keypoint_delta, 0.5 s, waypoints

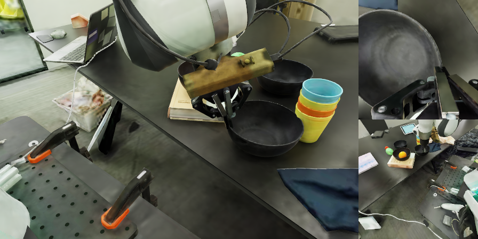R 99 340 444, 28 96 2, -96 28 -9, 4. Camera 410, -2 60 80, 100 3 0

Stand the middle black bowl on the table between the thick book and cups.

R506503504498501504507498505
